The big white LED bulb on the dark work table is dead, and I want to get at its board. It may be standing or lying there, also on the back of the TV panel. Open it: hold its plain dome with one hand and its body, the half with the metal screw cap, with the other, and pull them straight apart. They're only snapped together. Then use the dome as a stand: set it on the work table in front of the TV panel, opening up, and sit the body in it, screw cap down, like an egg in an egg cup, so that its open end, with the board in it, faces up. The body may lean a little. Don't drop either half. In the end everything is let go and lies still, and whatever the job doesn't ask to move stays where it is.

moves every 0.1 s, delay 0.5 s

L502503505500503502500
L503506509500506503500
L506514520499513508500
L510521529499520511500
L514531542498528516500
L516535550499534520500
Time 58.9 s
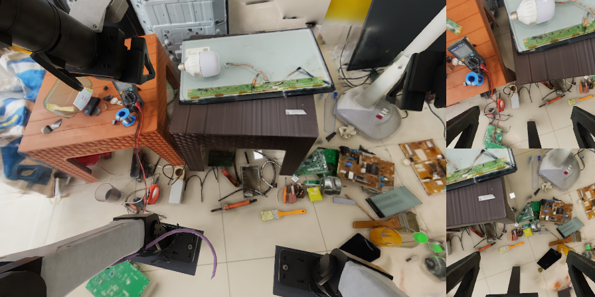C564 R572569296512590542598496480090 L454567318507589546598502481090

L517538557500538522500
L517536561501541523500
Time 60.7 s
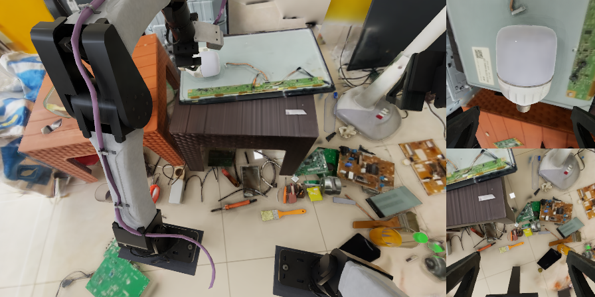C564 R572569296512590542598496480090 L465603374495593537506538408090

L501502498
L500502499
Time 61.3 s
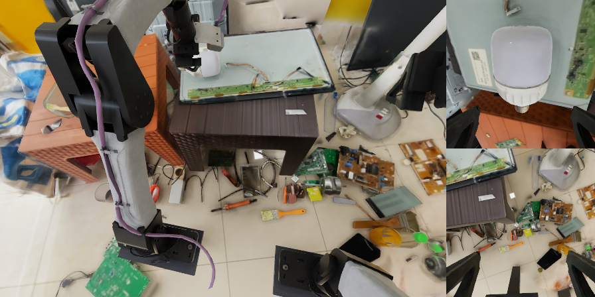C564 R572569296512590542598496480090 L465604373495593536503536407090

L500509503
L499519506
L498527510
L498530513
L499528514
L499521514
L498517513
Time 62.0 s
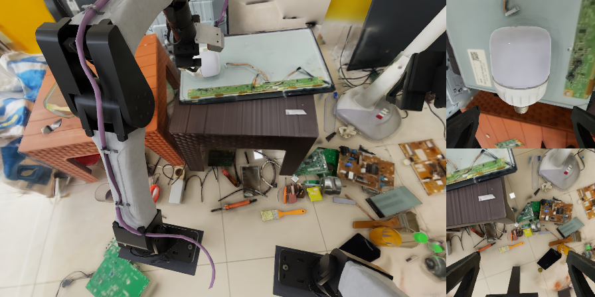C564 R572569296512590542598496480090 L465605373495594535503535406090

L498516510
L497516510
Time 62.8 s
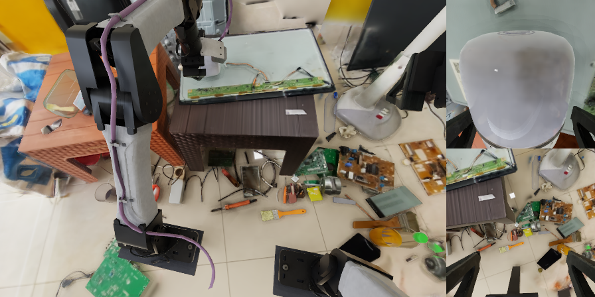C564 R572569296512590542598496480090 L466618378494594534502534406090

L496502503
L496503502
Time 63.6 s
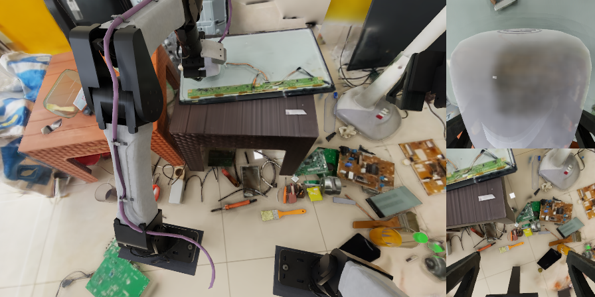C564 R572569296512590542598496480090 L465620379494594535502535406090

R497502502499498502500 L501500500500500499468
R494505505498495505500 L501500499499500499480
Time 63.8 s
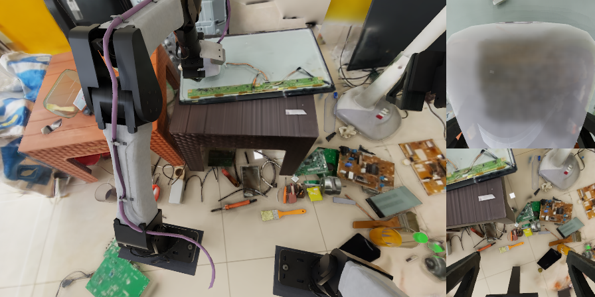C564 R572569296512590542598496480090 L464620379494594535503535406090

R491508507497493508500 L501500499499500499480
R486511510496489512500 L501495500500500498480
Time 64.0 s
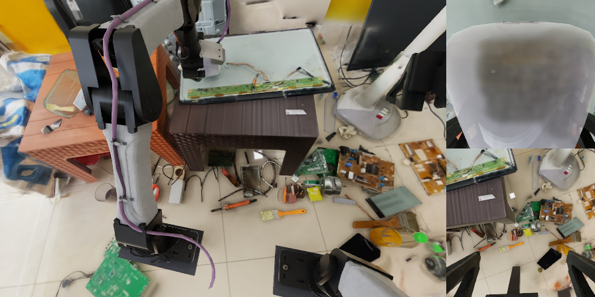C564 R572569296512590542598496480090 L464620379494594535503535406090

R482511510496487514500 L501490500501501498490
R479510511497486516500 L503479499504502495490
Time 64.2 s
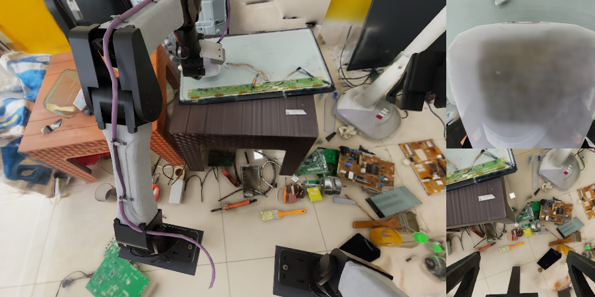C564 R572569296512590542598496480090 L465620380494593535503535406079

R478511511497485517500 L505468498506504492490
R477510511498485518500 L514458492512509487490
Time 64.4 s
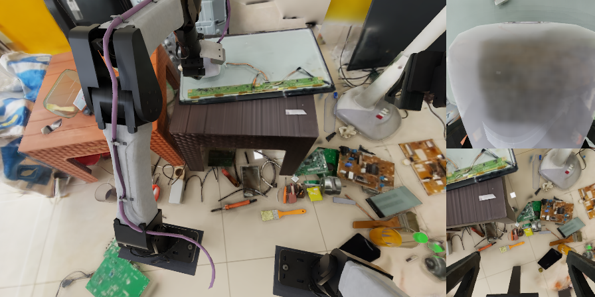C564 R572570296510590541598498481090 L465620380494593535503535406079

R476510511498485519500 L522447487518513483490
R475509511499485520500 L536441483526519479490
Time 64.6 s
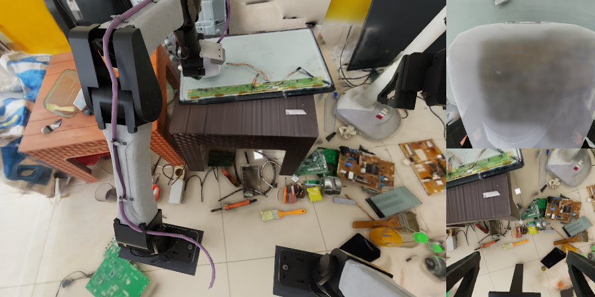C564 R571573298504592539599503485090 L464620380494594535503535406079

R475508511500485521500 L546437486534524475490
R475508511501486521500 L555442487539529473490
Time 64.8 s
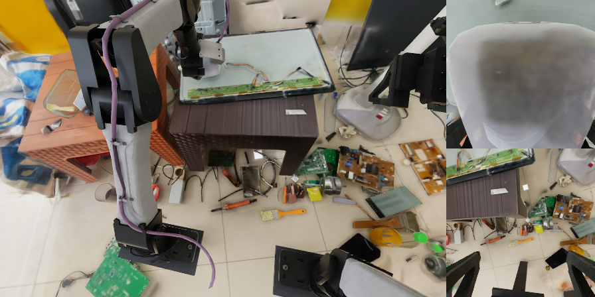C564 R569575300495593537599509490090 L464620380496594535503535406079

R475508511501487522500 L562447486542533472490
R474507511502487522500 L565449487544535473490
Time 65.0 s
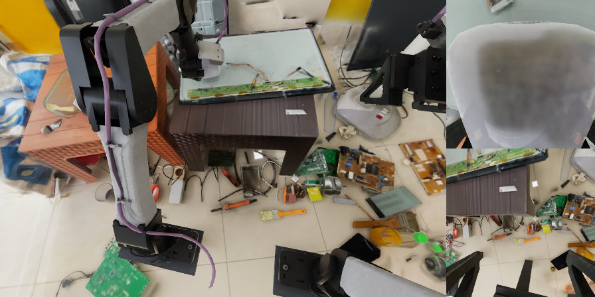C564 R567578302486593535598517496090 L465620376502594535502535406079

R474508511502488523500 L567447485546537474490
R474508510502489524500 L567444484548539475490
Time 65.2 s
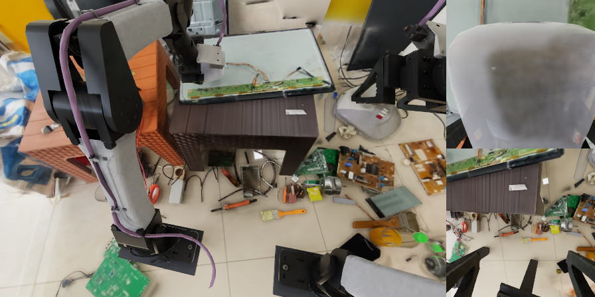C564 R564580305476592532597525501090 L469617370514591540498541409079

R473508510502489525500 L564441481550539476490
R473509510502490526500 L561441478551540477490
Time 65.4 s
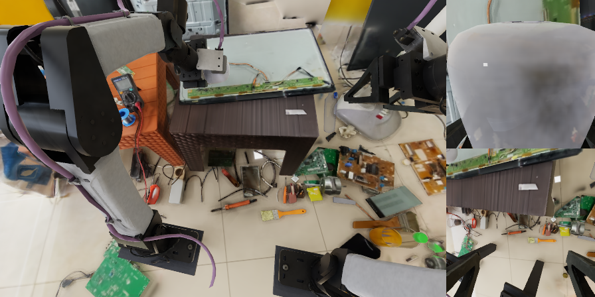C564 R562583307466589530594533507090 L475615366530582548494552415078

R472510509502491526500 L560443474551541478490
R472510509502492526500 L557451471549541480490
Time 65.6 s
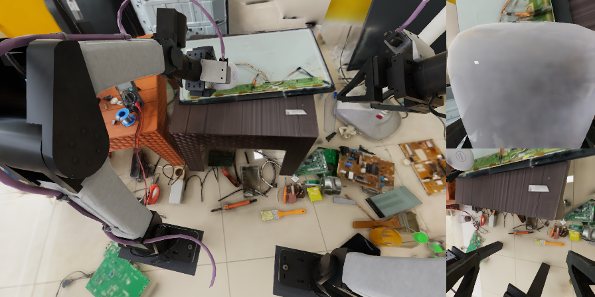C564 R559585309457586528590541512090 L482616362547571552489564424078

R473509509503493527500 L554462466547541482490
R472508512503494527500 L550467461545540484490
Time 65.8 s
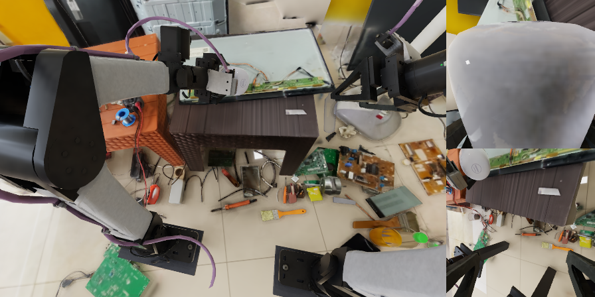C564 R557587312448581527585549516090 L491616359564557552485576437078

R472508512504495527500 L547468459545540485490
R474506512504496524500 L541467464542536486490
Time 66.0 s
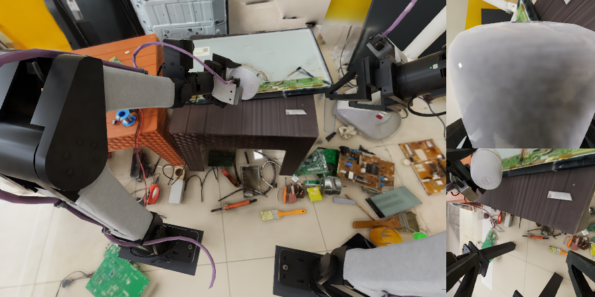C564 R555590314439575525579557520090 L500612357578539549484588456078

R477504511504497522500 L535466470540532487490
R482500508504498518500 L524470477532524489490
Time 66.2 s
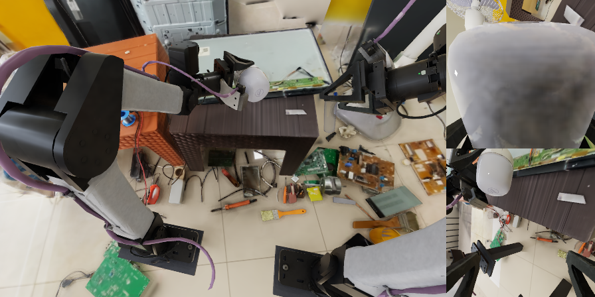C564 R552593315431569524573565523090 L509609355590523538486596477078

R485498506503499516500 L517476481525518492490
R489496503501500512500 L509482488517510494490
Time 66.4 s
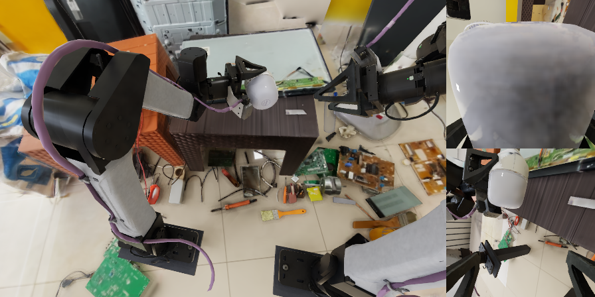C564 R549596317424561522564572525090 L518609351597511523490599495078

R491495501500500510500 L506486493511505496490
R492496499499500508500 L504488498507502497490
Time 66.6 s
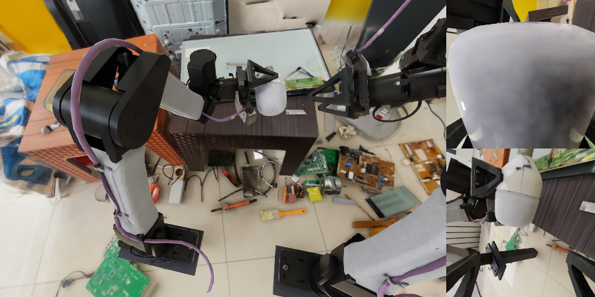C564 R546598319418553521557578527090 L526606347600502506497599512078

R493496498499500507500 L504490500506501498490
R493497498498500507500 L504490501505500498490
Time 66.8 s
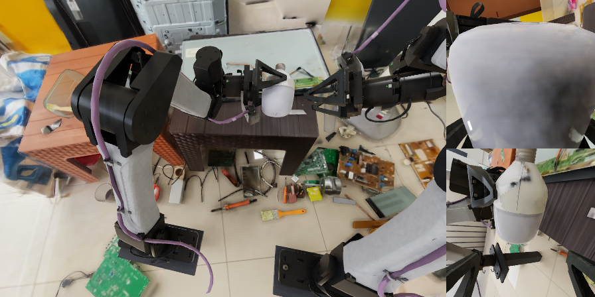C564 R544599321414547521552580530090 L530603344600498493504596526078

R493497498498500507500 L504490501504500498490
R494498498497500506500 L503491501503500498490
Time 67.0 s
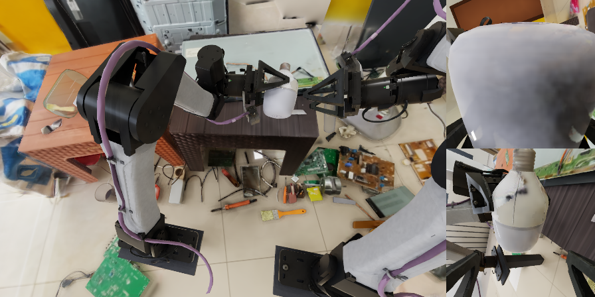C564 R543599322413544522549581531090 L531601342599496488508595532078

R495499497497500504500 L502493501
R497499497497500502500 L501496501
